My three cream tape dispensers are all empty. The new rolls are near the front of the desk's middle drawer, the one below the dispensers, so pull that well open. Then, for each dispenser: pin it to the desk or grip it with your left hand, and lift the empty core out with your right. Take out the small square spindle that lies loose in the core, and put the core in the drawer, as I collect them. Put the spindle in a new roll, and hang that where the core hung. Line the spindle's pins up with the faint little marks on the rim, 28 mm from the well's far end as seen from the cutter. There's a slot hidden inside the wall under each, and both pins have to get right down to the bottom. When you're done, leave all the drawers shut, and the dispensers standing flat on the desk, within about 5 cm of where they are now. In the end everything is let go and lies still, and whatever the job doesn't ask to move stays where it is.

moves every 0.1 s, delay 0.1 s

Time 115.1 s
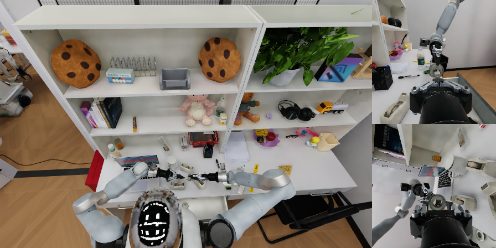C549 R509781373403524509525595517049e610689324 L504783372596526494494499400003e372748312

R499506498
R497505499500500504490
R494502500500500508490
R496503500500500505490
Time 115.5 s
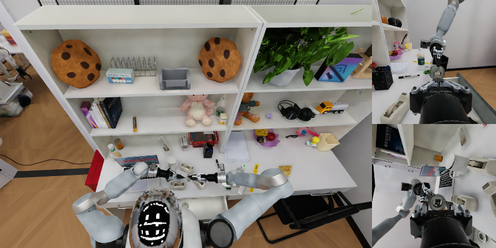C549 R508782373402520509521596517049e609690326 L504783373596526494494500400003e372748312

R499503500
hold
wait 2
R498501500500500505490
R496500500501501510490
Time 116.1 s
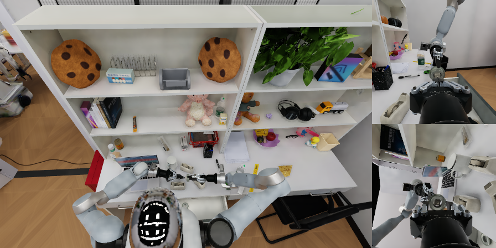C549 R507782373402515509517597517049e608694328 L504783373596526494494500400003e372748312

R495501500501501513490
R495500500501500513490
R497501500500500507515e490513513
R499501500500500502515e494502507
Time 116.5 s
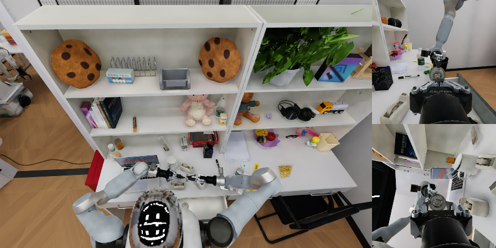C549 R505782373400499510501598518049e604701333 L504783373596526494494500400003e372748312

R500501500500500500514
R500500500500500500505
hold
hold
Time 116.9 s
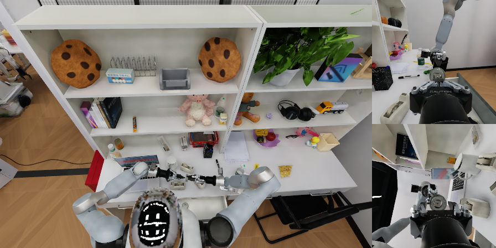C549 R505782373400498510500598518063e604701334 L504783373596526494494500400003e372748312

hold
R511499498500501498500
R522498497500501495500
R519496497499503488471
R508494499499505483471
R501487497500505483478
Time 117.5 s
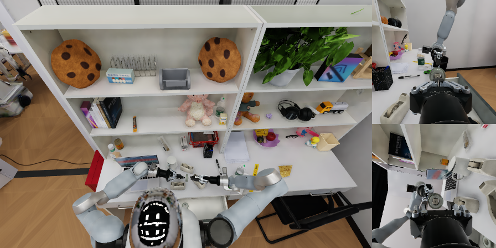C549 R512783373402512513514597518048e608695327 L504783373596526494494500400003e372748312

R500486495500504482494
R499486496500504482500
R498486496500505483500
R497487495500505483500
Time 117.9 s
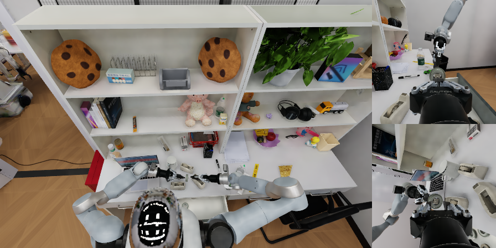C549 R514780373410539520542589516035e616684309 L504783373596526494494500400003e372748312

R496486495500504483500
R494486496500504483500
R493487496500504482500
R491488495500503482500
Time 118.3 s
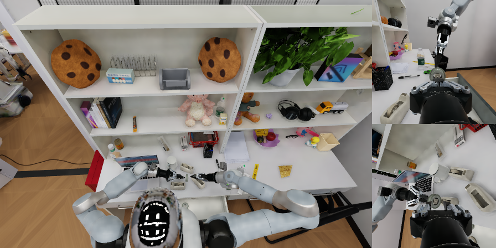C549 R515778372426562527566574511035e620681296 L504783373596526494494500400003e372748312

R491489495501503482500
R490490495501503481500
R489491494500503481500
R488492494500503481500
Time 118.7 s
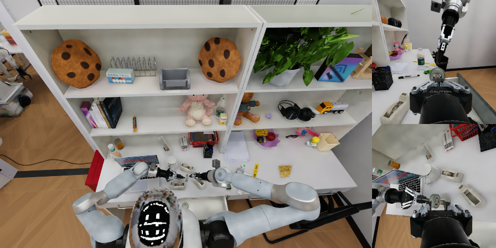C549 R513774372448579532584553505035e615669302 L504783373596526494494500400003e372748312

R488494494499503481500
R488495494499502480500e463472547
R489496495500502480500e474502548
R486500495500502482500
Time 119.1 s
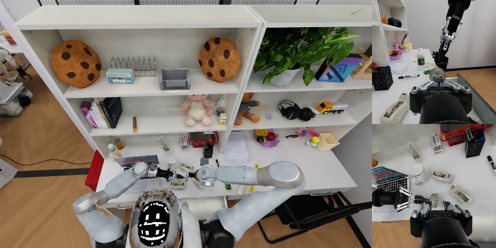C549 R511772371476591535596526498035e601656320 L504783373596526494494500400003e372748312

R483505496499503483500
R485508499499502489500e479539548
R486509501500500496500
R495509502500500497500
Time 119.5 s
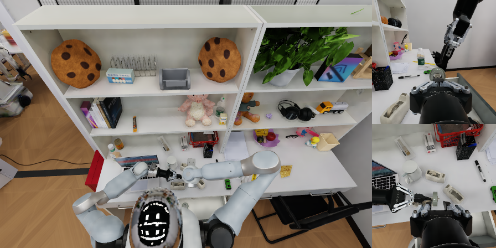C549 R507774370497593535600506494035e592668339 L504783373596526494494500400003e372748312

R498508502500501497500e495518512
R499507502500501497500e498522511
R497508501499501498500
R497508502
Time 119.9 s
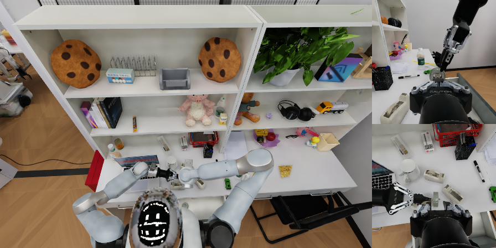C549 R507778370501593536600501493035e589673344 L504783373596526494494500400003e372748312

R498505502
R500502500500500499465e501510503
R500501500500500499465e501509502
R498501499499500500476
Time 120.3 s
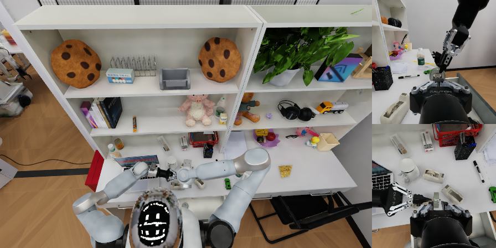C549 R507779371503593536600499493019e588675346 L504783373596526494494500400003e372748312

R499500500499500500485
R499500500500500500485
R499500500500500500485
hold
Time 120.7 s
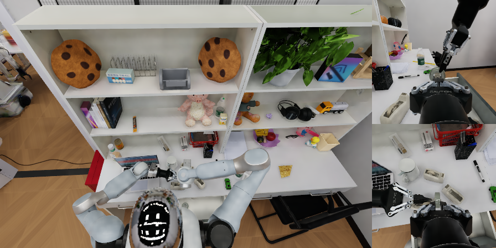C549 R506779371503593535600499493015e588676346 L504783372596526494494500400003e372748312

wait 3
L500500500500500500514
L500500500500500500508
L500500500500500500506
hold
hold
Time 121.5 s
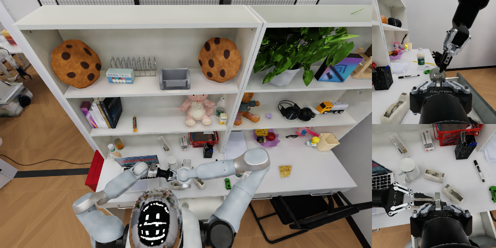C549 R506779371503594535600499493015e588676346 L504783373596526494494500400011e372748312

hold
L486501504502499501500
L472502508503498503500
L473503509502498503500
R509504501499493500490e517508487 L488504511506497506489
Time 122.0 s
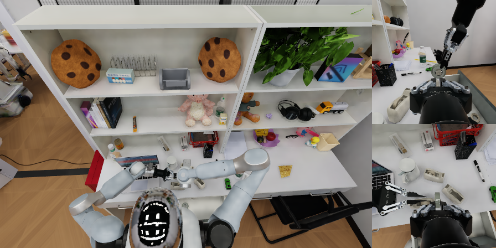C549 R506779371503594535600499493015e589676345 L497784374596528496495501400011e369746311

R518507502497486499490e530510475 L497506515510494511489
R524510500496485499490 L499504517512493513495
R524510500496484499490 L501505515512494513500
R525510501496484499490 L501506515512494513500
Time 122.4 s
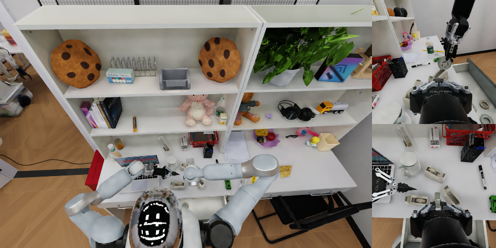C549 R512782372498595532599498513015e598679338 L494787381590543509503514401000e366742310

R525509503496485499490 L501506516512493513500
R526509503496485499490 L501505516512493513500
R525509504497485499490 L502505515512494513500
R525509504496485499490 L504505515512494513500e509505508
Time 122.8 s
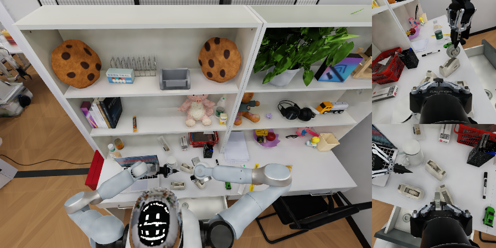C549 R521786373492596525593498538015e607680327 L493791389577558527509532406000e366741312

R525509503496485499490e502475486 L504506515511494513500e511506509
R525509504497485499490e487447497 L504505515511494512500
R529510503497484497490 L502506516512494512500
R524518503497490497490 L502505514511494511500
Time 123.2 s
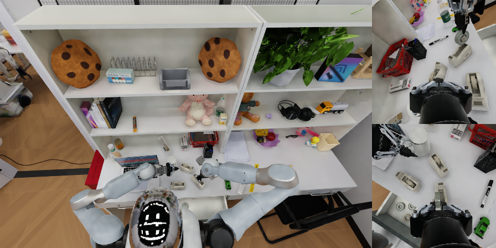C549 R529789374487598518580500559015e607672323 L493794397561566544510549413000e370743316

R515523502498496498490e486485514 L503505510508495509500
R507523499e483486517 L503503508506497507500
R508516499499498499490 L502502506504498505500
R505508500 L502505505503498504500
